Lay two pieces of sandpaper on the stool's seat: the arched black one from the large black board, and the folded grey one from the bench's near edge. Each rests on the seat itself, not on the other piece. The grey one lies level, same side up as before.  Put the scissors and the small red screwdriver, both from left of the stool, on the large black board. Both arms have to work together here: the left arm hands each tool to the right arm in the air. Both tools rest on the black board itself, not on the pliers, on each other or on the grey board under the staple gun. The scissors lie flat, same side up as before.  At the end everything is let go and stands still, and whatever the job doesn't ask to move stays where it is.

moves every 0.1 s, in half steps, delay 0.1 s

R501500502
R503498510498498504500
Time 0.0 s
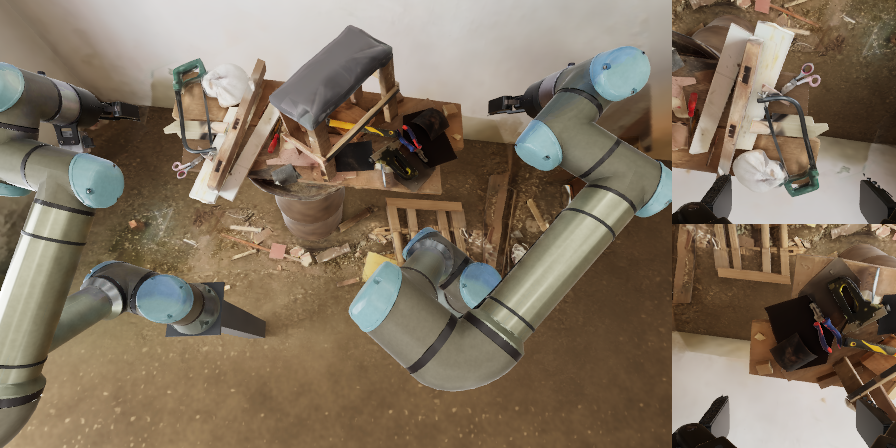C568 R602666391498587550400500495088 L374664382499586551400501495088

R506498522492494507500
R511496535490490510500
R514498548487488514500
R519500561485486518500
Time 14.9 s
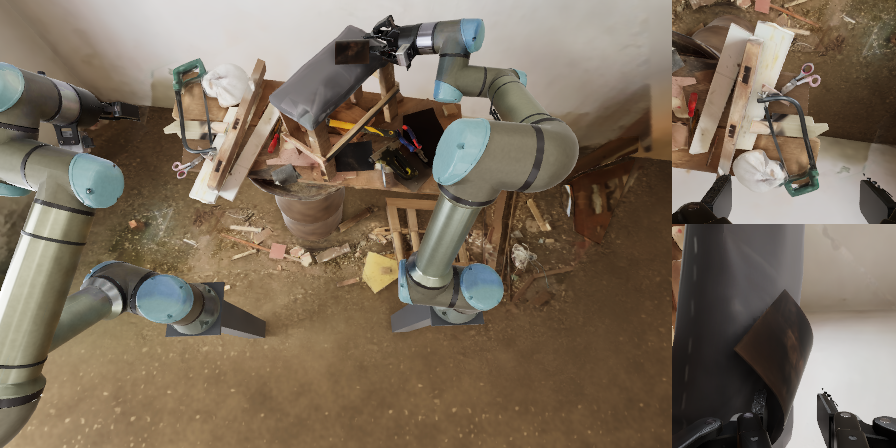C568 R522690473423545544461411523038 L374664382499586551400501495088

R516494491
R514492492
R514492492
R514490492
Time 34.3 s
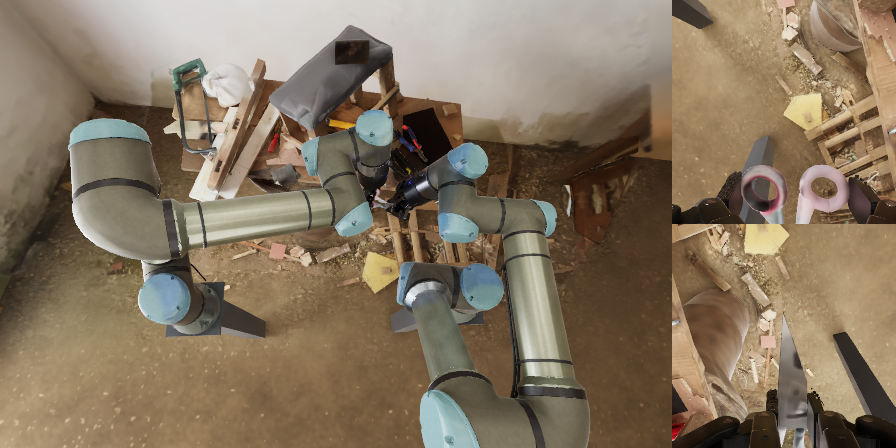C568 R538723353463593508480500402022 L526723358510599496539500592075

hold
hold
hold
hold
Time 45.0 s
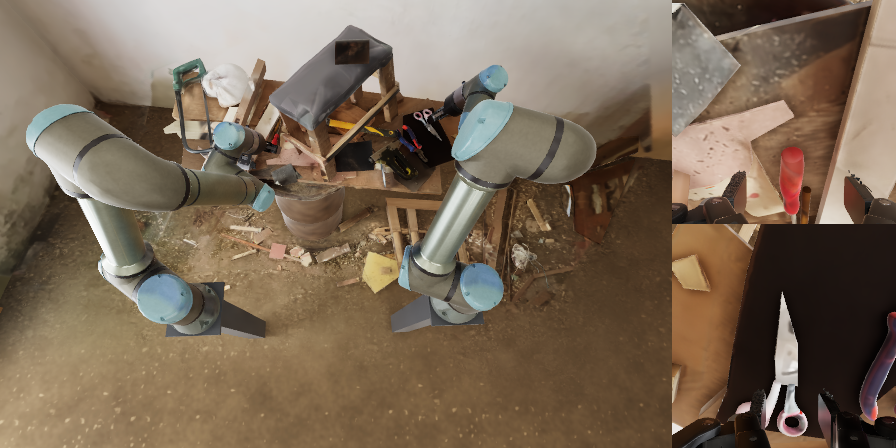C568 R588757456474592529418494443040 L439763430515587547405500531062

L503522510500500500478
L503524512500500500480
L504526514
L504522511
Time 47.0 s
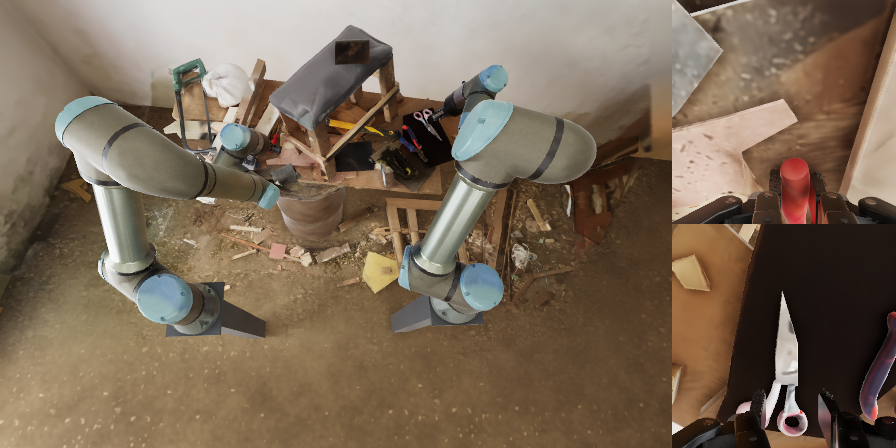C568 R588757456474592529418494443040 L441771434516587547406500533021

L496474486
L496474489500504500490
L497474488
L497474488
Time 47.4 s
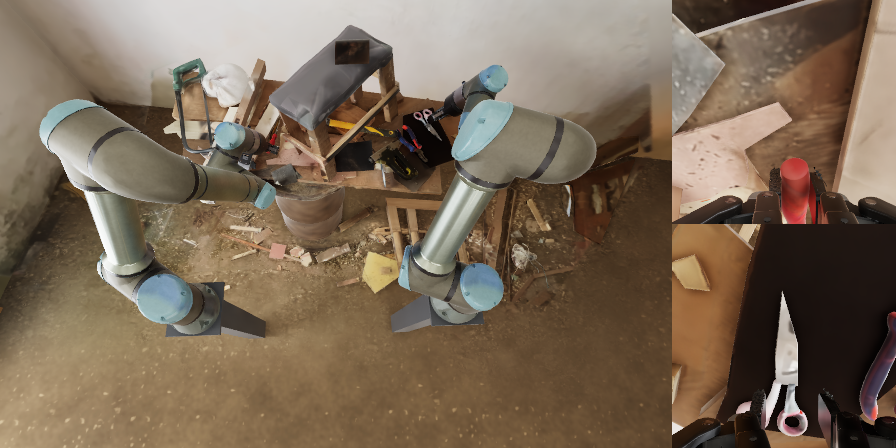C568 R588757456474592529418494443040 L440766431518587546407500537021

L496474486502502499490
L498482492
L498492497
hold
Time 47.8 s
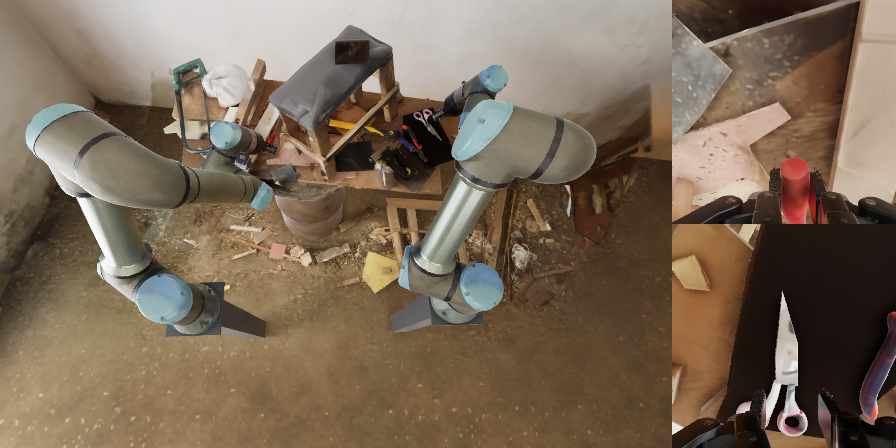C568 R588757456474592529418494443040 L439763429519587546407500538021

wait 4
R490492494500498500500
R465474476500494500500
R429448449499488498500
R395424418498482497500
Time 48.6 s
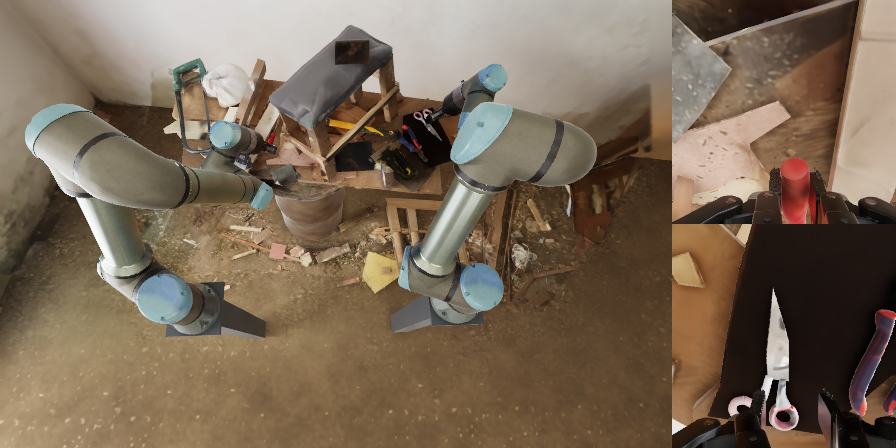C568 R585754454473592528419494441040 L439763429519587546408500538021

R370406388497476495500
R358400354496472493500
R353402326498470492500
R360410302497468490500
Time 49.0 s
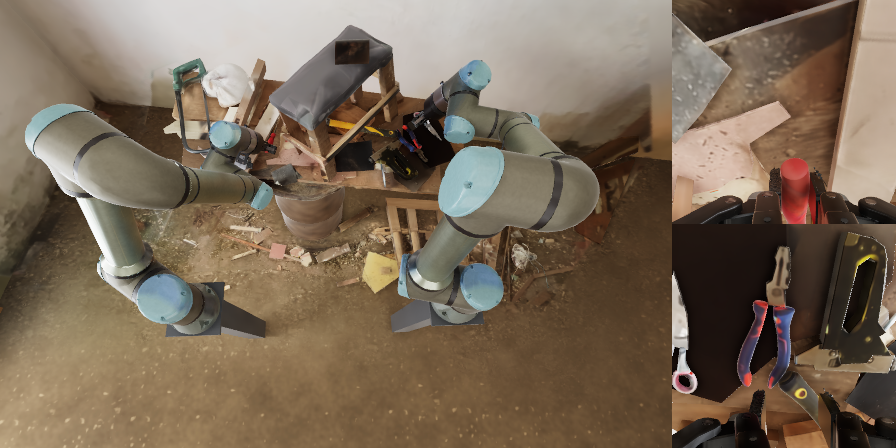C568 R562737432472593522429496430040 L439763429519587546408500538021

R374424286498466492500
R395440279498466492500
R415460281498468492500
R436476294498470492500
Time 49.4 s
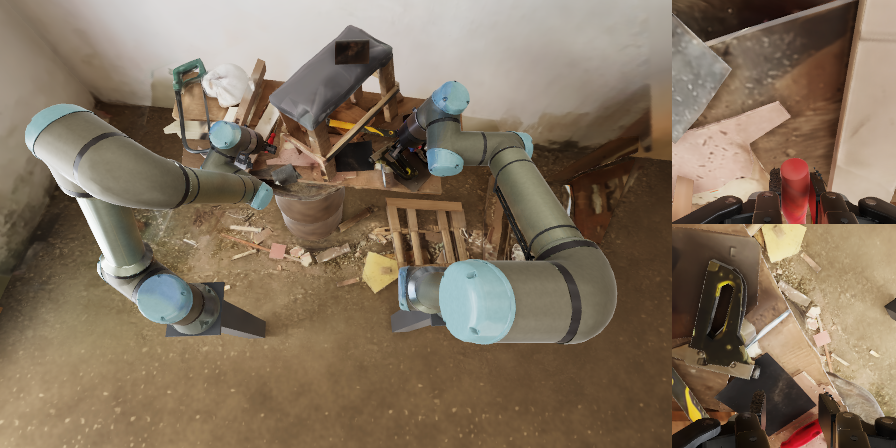C568 R539723394473595516445498417040 L439763429519587546408500538021

R458490316498474492500
R474500347499478494500
R486506383500484496500
R493506428501490497500
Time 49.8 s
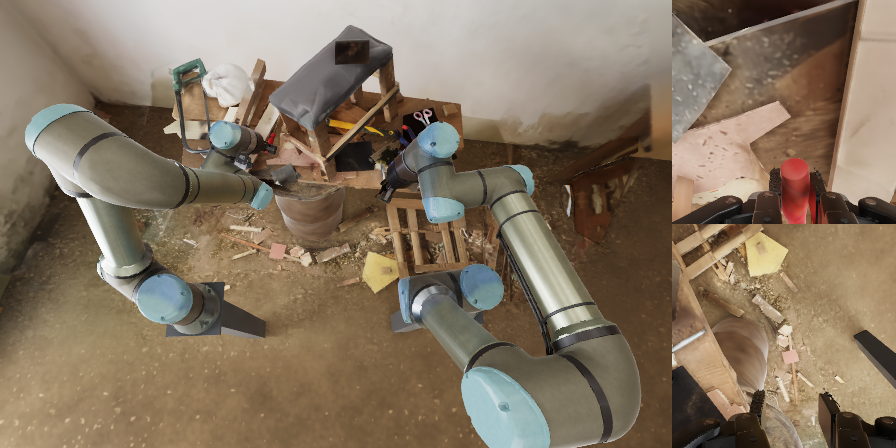C568 R532721362475596511459500409040 L439763429519587546408500538021

R498504469
R499504491
hold
hold
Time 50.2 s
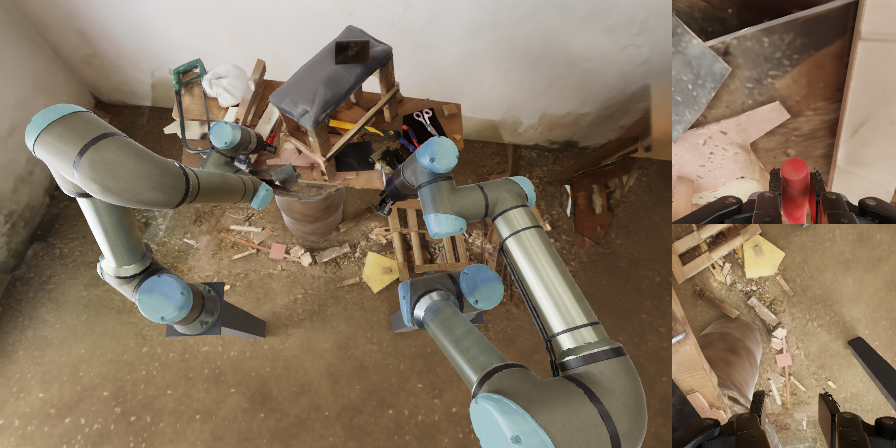C568 R531721355476596511462500408040 L439763429519587546408500538021

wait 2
L500494479498506501490
L496482429498524501490
L489470361498546501490
L480464310500560500490
L474470295500564500490
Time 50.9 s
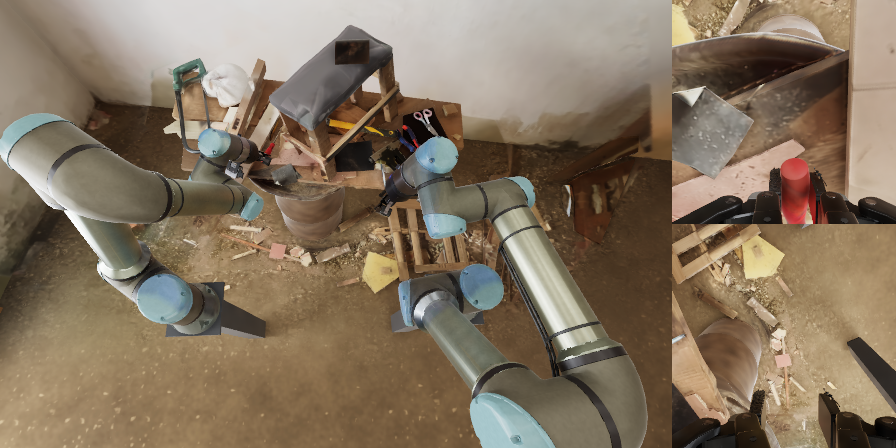C568 R531722355476597510462500408040 L438759413527587541416500554021

L472482315502558499490
L480494373502540499490
L491498441502518499490
L499500487
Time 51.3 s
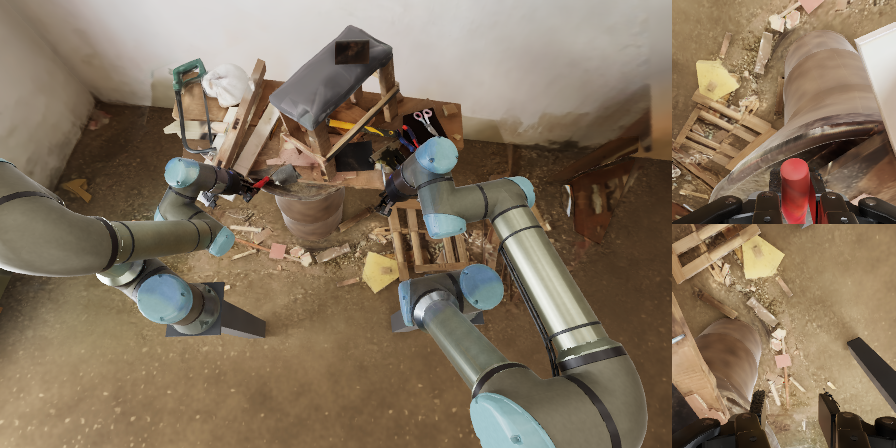C568 R531722355476597510462500408040 L433756384539587531437500578021

hold
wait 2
L520498502498508501490
L577488509498526501490
L656472509498554504490
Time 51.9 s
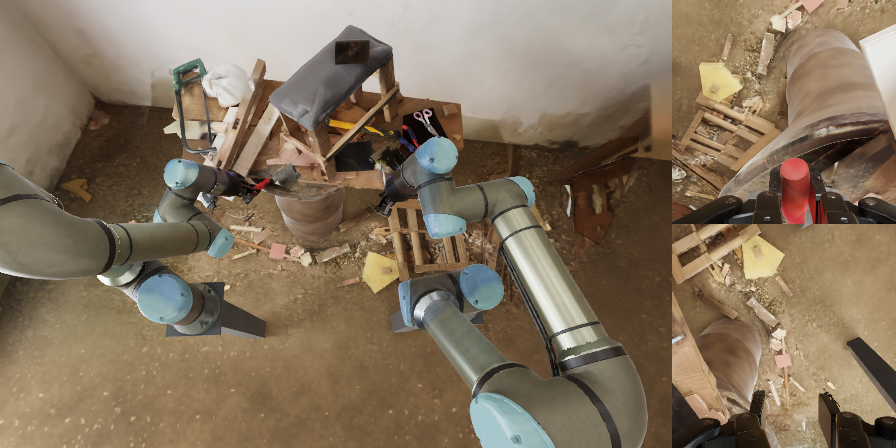C568 R531722355476597510462500408040 L436755383540587530441500581021

L725456497498576504490
L767440470499592503490
L785428437500598500490
L774420406500598500490
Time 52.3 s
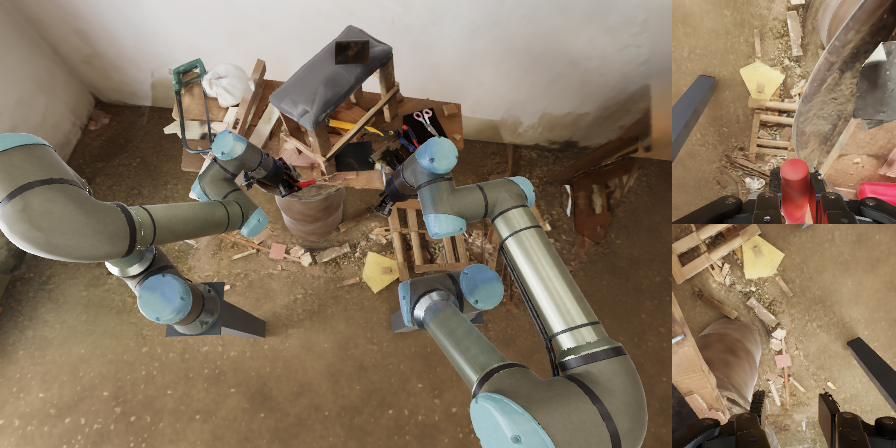C568 R531722355476597510462500408040 L476747381548588507485500599021

L738422388499588498490
L683434392498572497490
L614456422498546497490
L551480464499520498490
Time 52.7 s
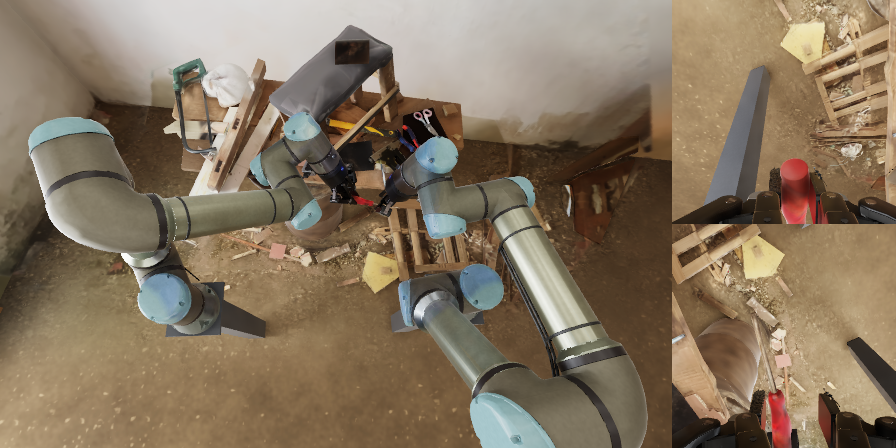C568 R531722355476597510462500408040 L517733362546587481537500593021

L511496491
hold
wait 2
L502490499500502500490
L503480498500506500490
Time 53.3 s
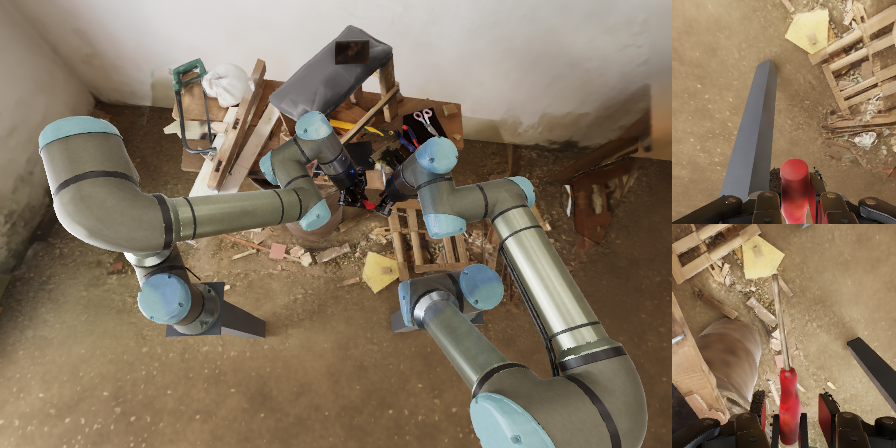C568 R531722355476597510462500408040 L521731360546586479542500591021

L508468498500508500490
L508466498502506499490
L508468498
L508470498
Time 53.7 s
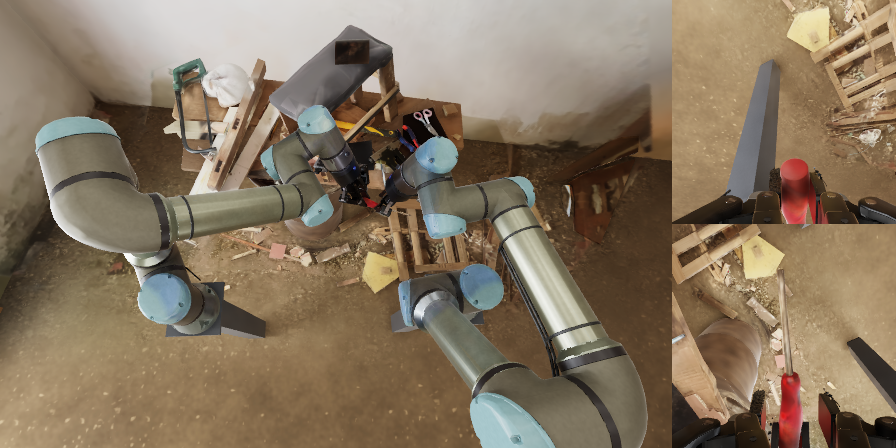C568 R531722355476597510462500408040 L522727359545587477545500589021

L506474499
L506478499
L503484498
L504486500
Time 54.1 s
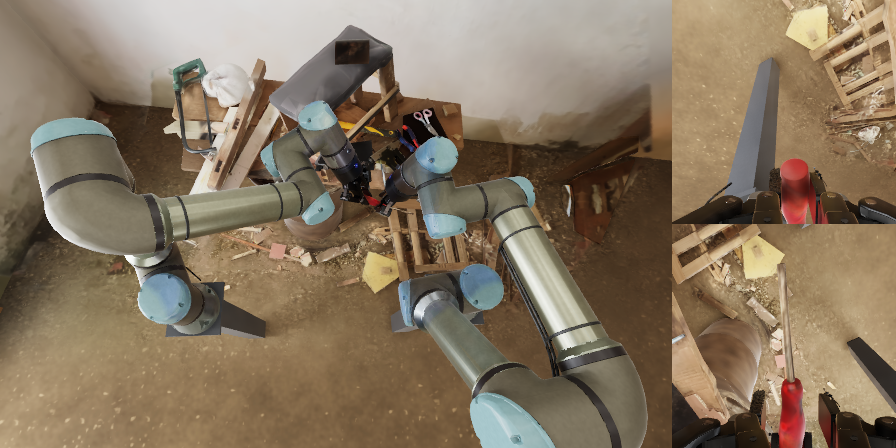C568 R531722355476597510462500408040 L523723359545587477546500589021

L503486498
L504486500
L502490499
L500494500
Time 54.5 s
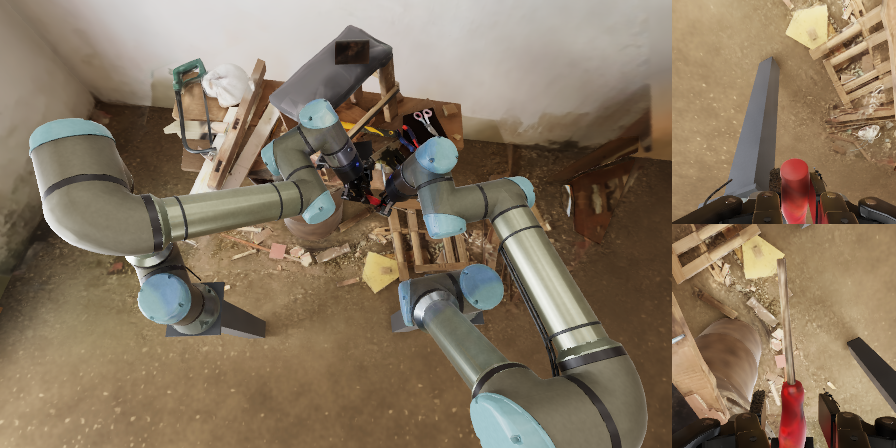C568 R531722355476597510462500408040 L524721359545587477546500589021

L500496500
hold
hold
R500498500500500500460
R500498500500500500460
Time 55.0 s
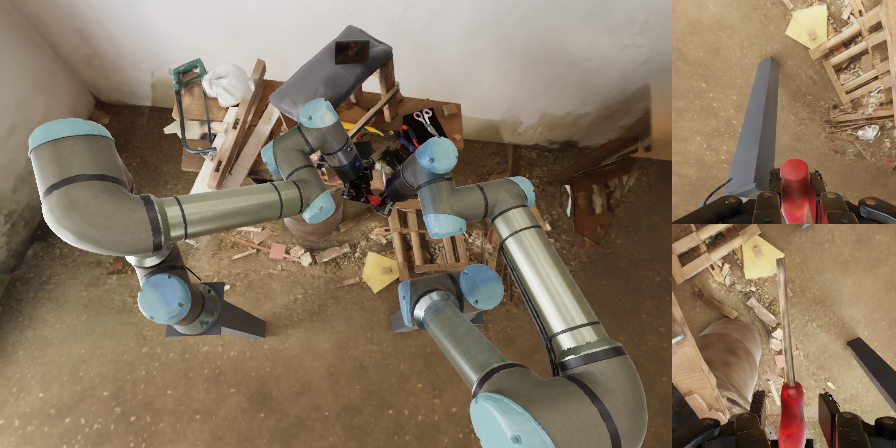C568 R531722355476597510462500408039 L524721359545587478546500589021

R500498500500500500463
R501498502500500500478
R501498502500500500483
R501500502500500500483
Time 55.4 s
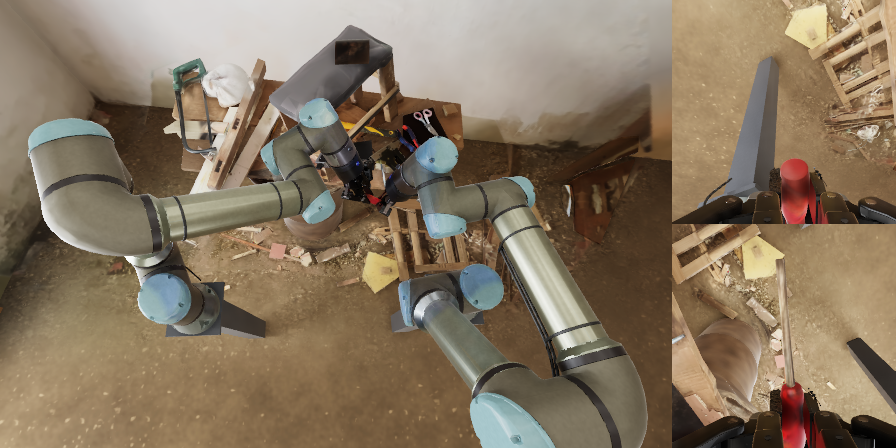C568 R531722355476597510462500408017 L524721359545587478546499589021

R500500500500500500483
hold
L500500500500502500525
L500500500500502500525
L500500500498502501525
L500502500498500501516
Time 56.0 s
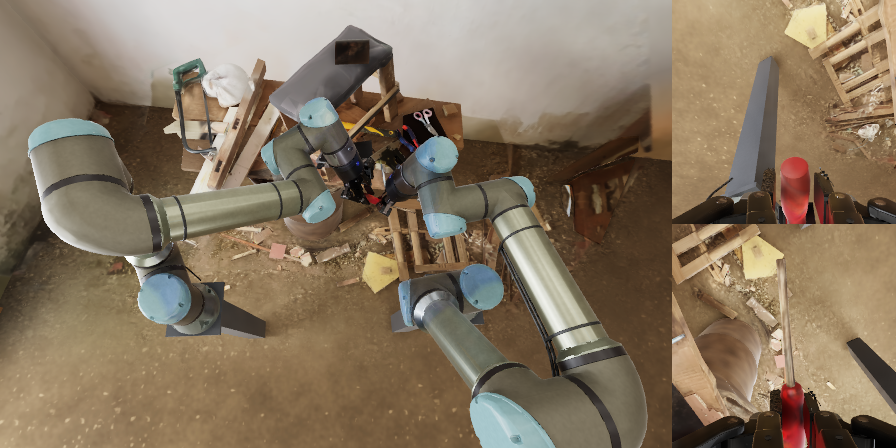C568 R531722355476597510462500408017 L524720359545587477546499589036

L495492503500500500518
L490482506500500500514
L484472509500500500528
L486470508500500500516
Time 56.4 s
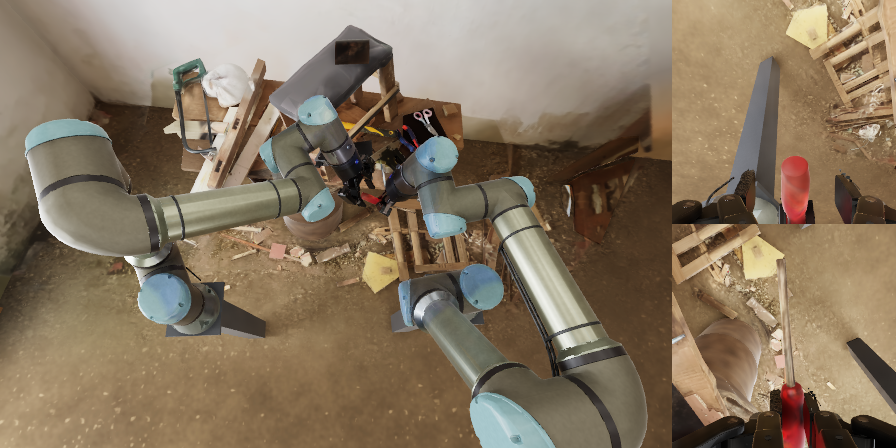C568 R531722355476597510462500408017 L523719359544587477546500589059

L485470506500500500528
L485470506500500500515
L490480506500500500514
L497490502
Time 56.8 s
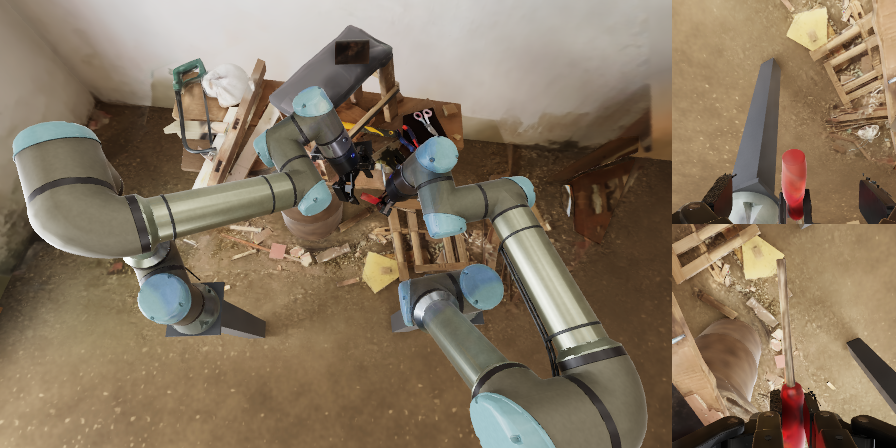C568 R531722355476597510462500408017 L520714361544587477546500589087

hold
hold
L492504507502496499500
L473520525501486497500
L443544549502472496500
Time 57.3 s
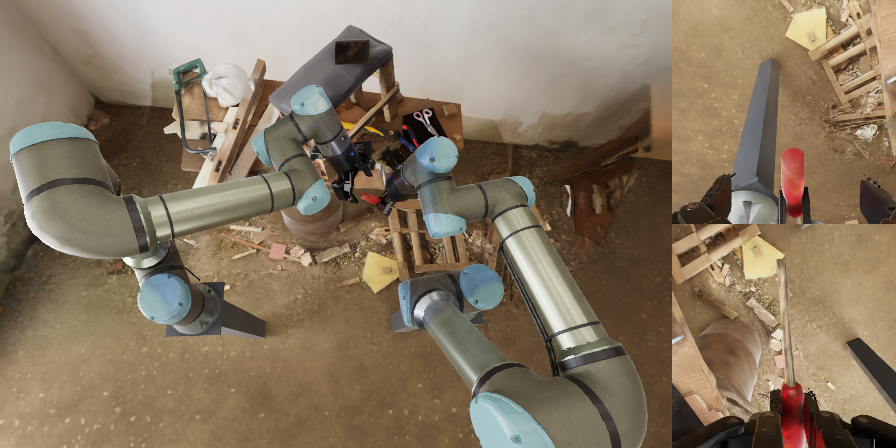C568 R531722355476597510462500408017 L519714361545587478545499590088

L414562566504460495500
L389570571506450494500
L371570568507446492500
L366564559506446490500
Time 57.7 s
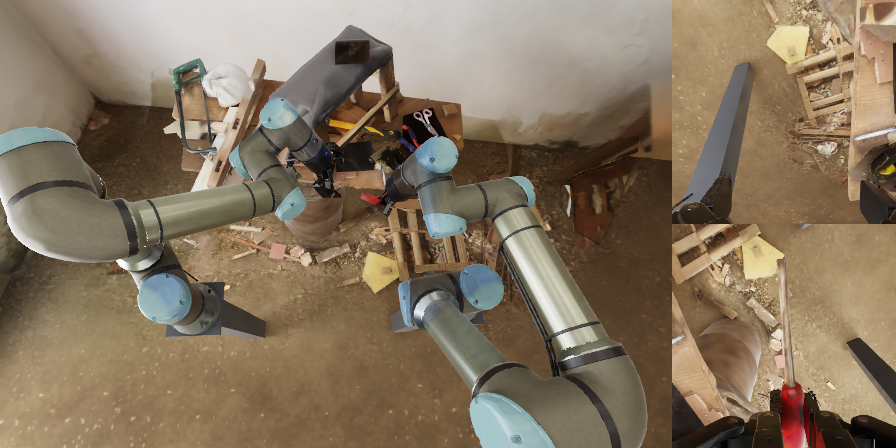C568 R531722355476597510462500408017 L503725373552585493520496598088

L374552545506452490500
L397538530502460492500
L430524515501474495500
L469510506501488497500
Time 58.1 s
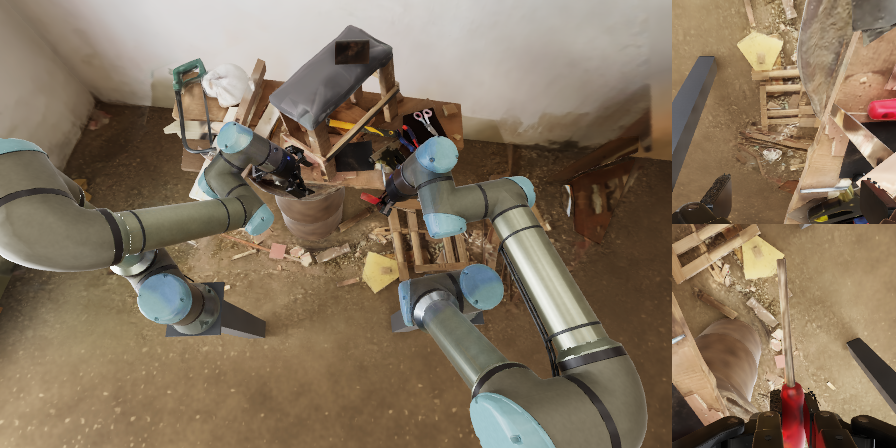C568 R531722355476597510462500408017 L481734380556582511491493599088

L492502502
hold
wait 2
L495508507
L480530530502492499500
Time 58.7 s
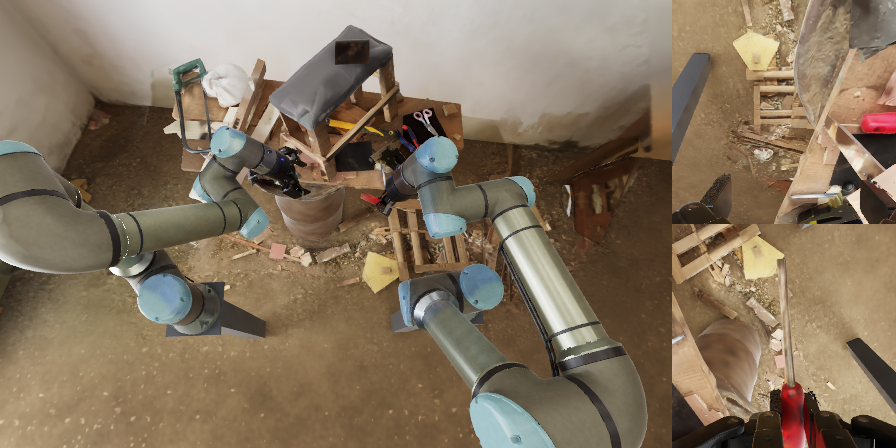C568 R531722355476597510462500408017 L479735381556582513487492599088

L457560557501484497500
L433588576501476497500
L413602581501474497500
L401604573502474496500
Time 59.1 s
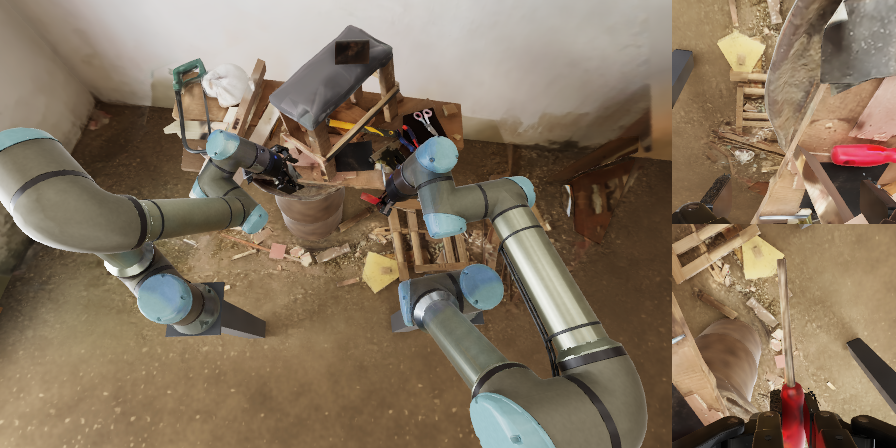C568 R531722355476597510462500408017 L470746392556580520477492597088

L399596561502474496500
L413578541501480497500
L441552522499486498500
L474524508
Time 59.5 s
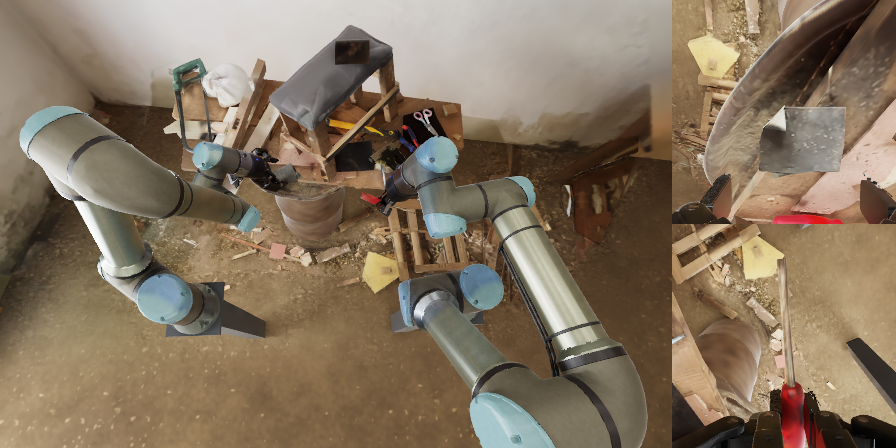C568 R531722355476597510462500408017 L454762402554579530462491592088

L494508501
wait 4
R502500511
R505502541500508500490
R514504584499516503490
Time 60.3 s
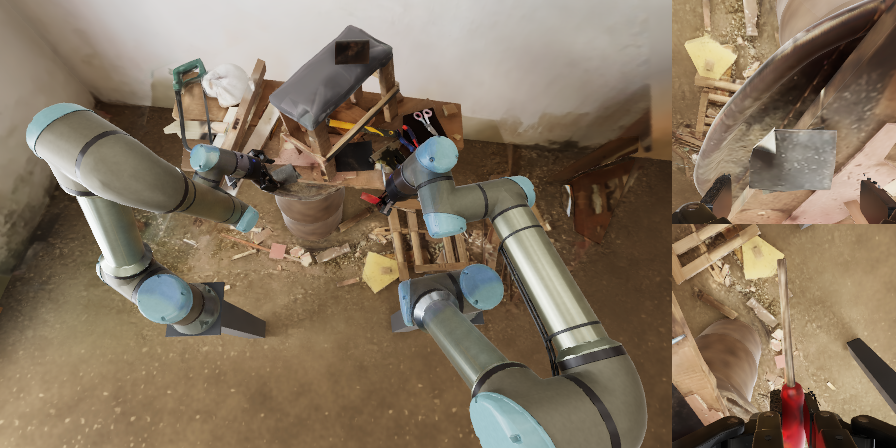C568 R531722356476597510461500408017 L452764403554579530461491592088

R526510626499526503490
R541518659499532503490
R559532683499536503490
R580548699499540503490
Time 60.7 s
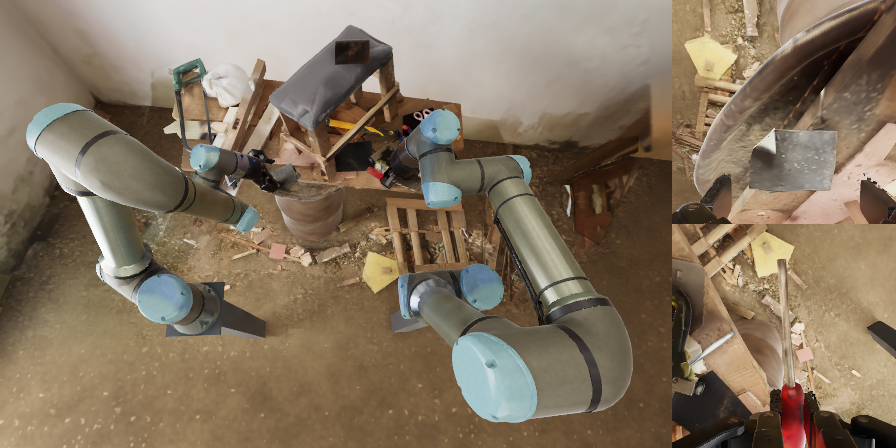C568 R537724380477596514447499415017 L452764403554579530461491592088

R601564703500542504490
R619580697500544504490
R633592682500542504490
R635600658499538503490
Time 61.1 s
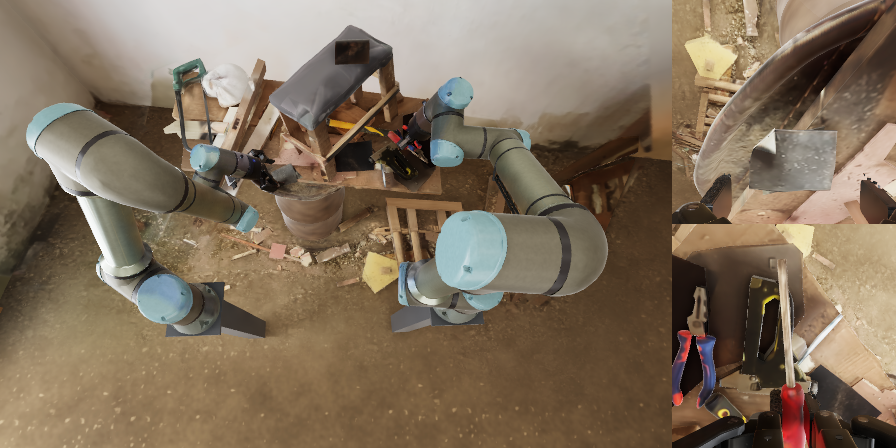C568 R556736416479596520426498433017 L452764403554579530461491592088

R632600632499534503490
R616592601499530503490
R593574573499524503490
R556548541501514502490
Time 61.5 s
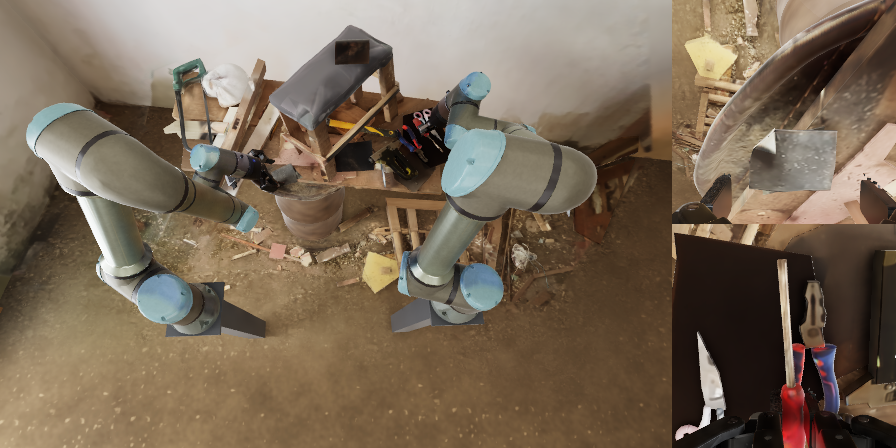C568 R579753439482595524414496450017 L452764403554579530461491592088

R526522517501506502490
R506506503
hold
hold
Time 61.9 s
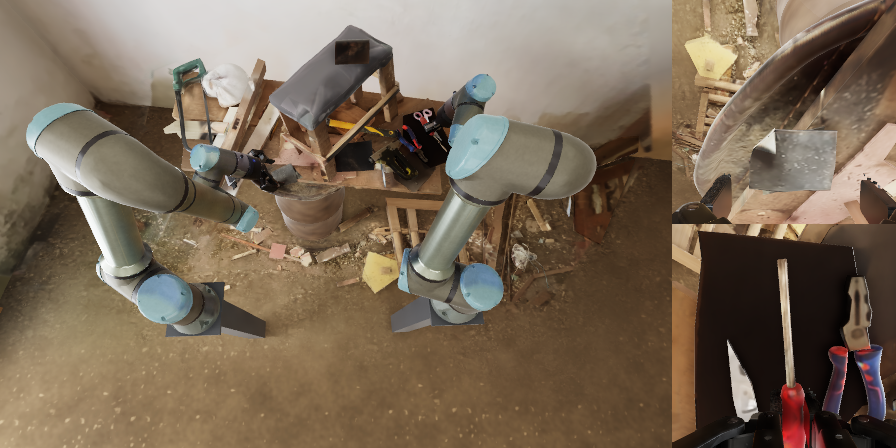C568 R584757443482595525412496454017 L452764403554579530461491592088

hold
R500512500
R500522500
R500530500
R500530500
R500526500
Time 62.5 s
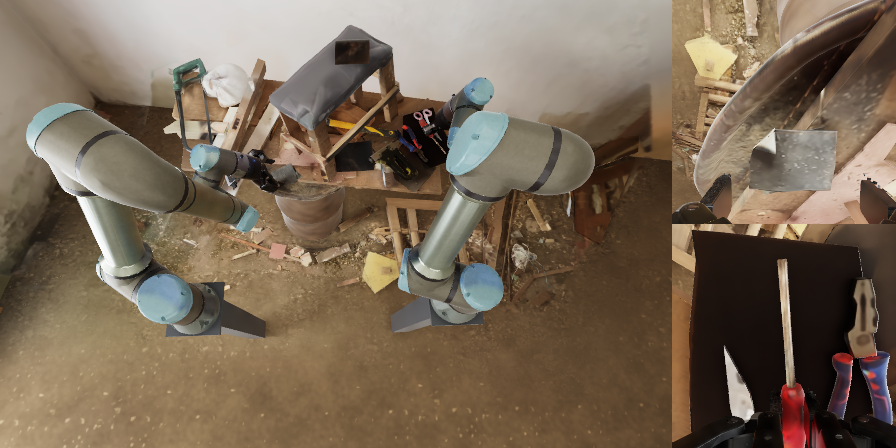C568 R584761443482595525412496454017 L452764403554579530461491592088

R500522500
R500516500
R500514500
R500512500
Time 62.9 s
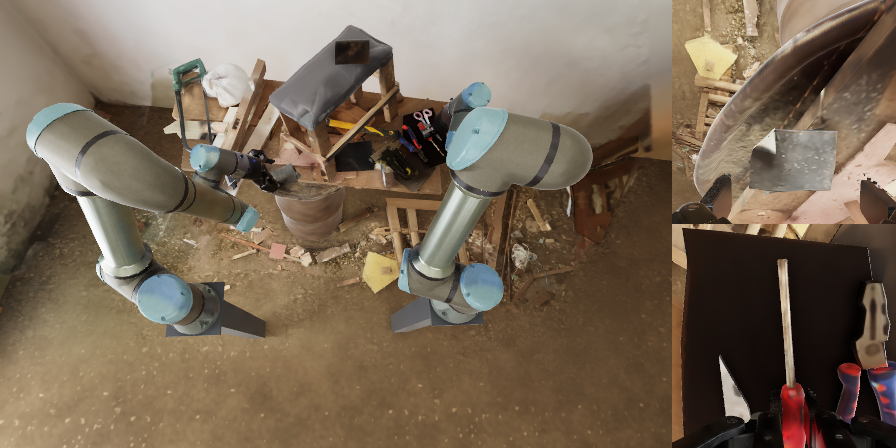C568 R584765443482595525412496454017 L452764403554579530461491592088

R500512500
R500510500
R501510502
R500506500
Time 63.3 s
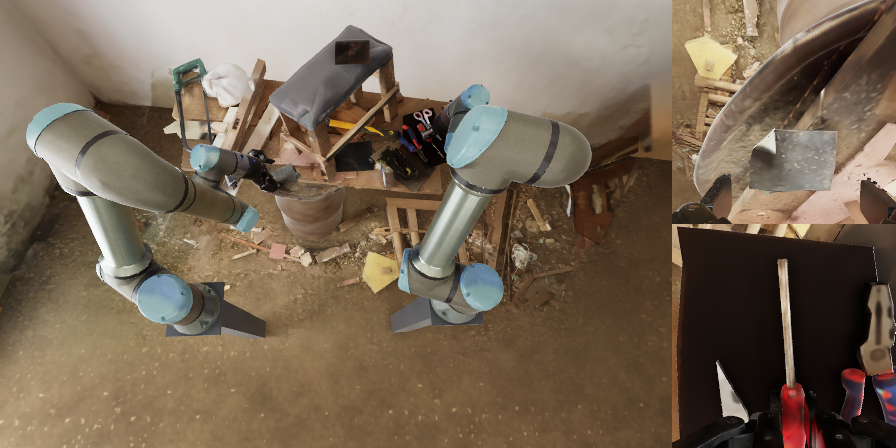C568 R584767443482595525412496454017 L452764403554579530461491592088

hold
R500498500500500500514
R501498502500500500512
R501498502500500500512
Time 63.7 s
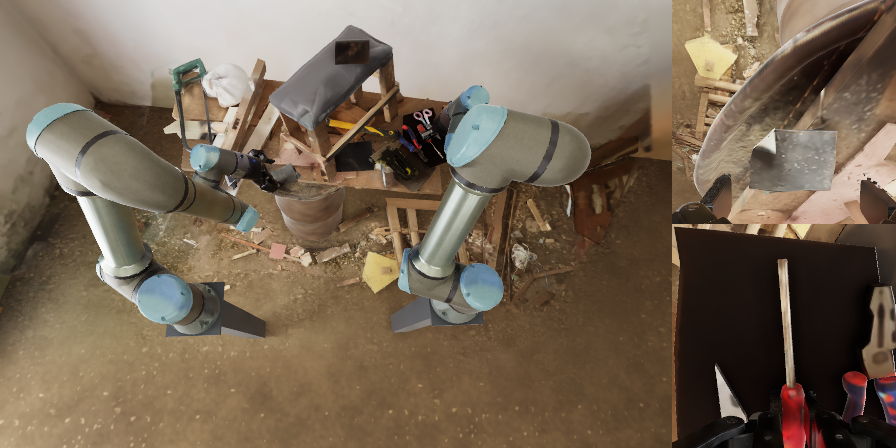C568 R584768443482595525412496454021 L452764403554579530461491592088

hold
R500488500
R500478500
R500472500
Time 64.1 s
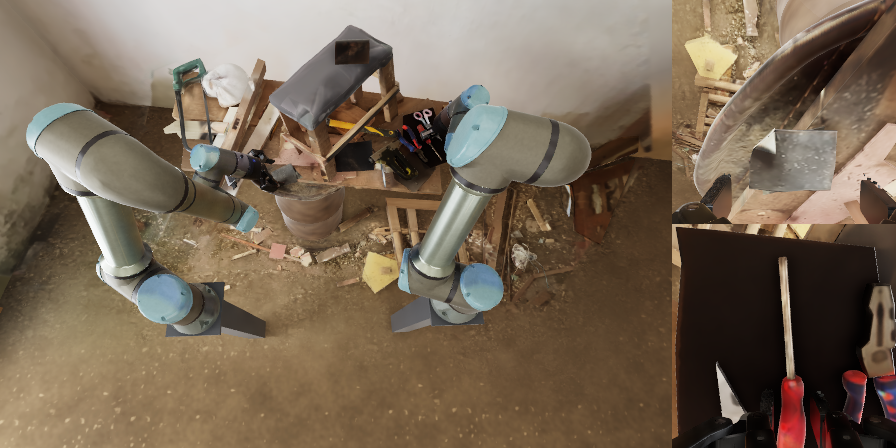C568 R584767443482595525412496454029 L452764403554579530461491592088

R499472503
R499472503500500500512
R500472500500500500512
R500472500500500500510
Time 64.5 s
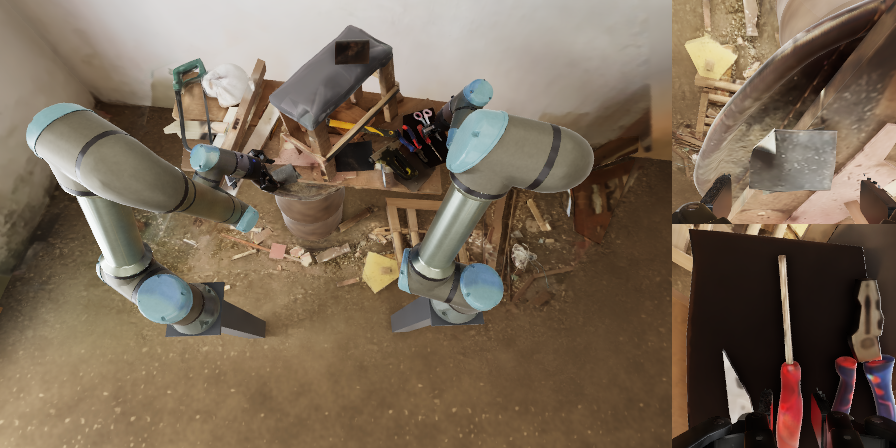C568 R584762443482595525412496454035 L452764403554579530461491592088

R500472500
R499482503
R500492500
hold
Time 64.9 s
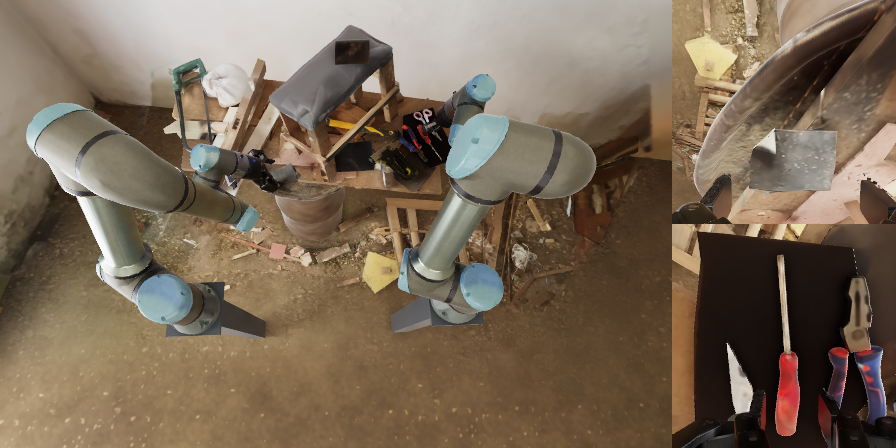C568 R584758443482595525412496454041 L452764403554579530461491592088

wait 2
R503472498
R509412492
R515358482
R511366480
